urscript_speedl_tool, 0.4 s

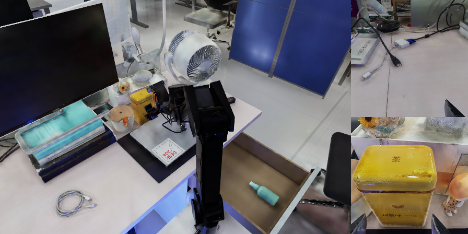R -96 588 733, -64 39 67, 73 2 68, 58. L -502 581 73, -60 19 77, 79 1 61, 87. Camera 921, 0 67 75, 100 0 0

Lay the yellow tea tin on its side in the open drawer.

speedl(in_tool([0.001, -0.001, 0.000, 0.00, 0.00, 0.00]), a=5) # right
rq_move(85) # right
speedl(in_tool([0.000, 0.000, 0.000, 0.00, 0.00, 0.00]), a=5) # left
rq_move(0) # left
